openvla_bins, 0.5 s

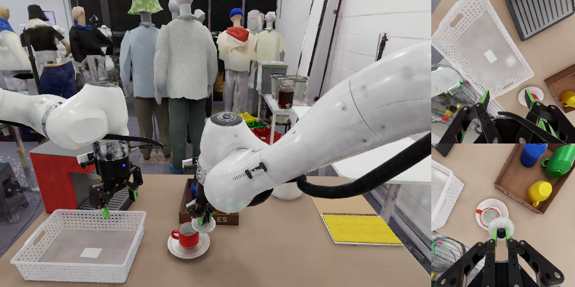R -33 212 781, -17 77 61, 87 -18 46, 21. L -262 180 754, -2 92 40, 56 -32 77, 82. Camera 624, 1 -92 -40

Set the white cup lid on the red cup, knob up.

113 129 123 130 129 129 1 128 128 128 128 128 128 255
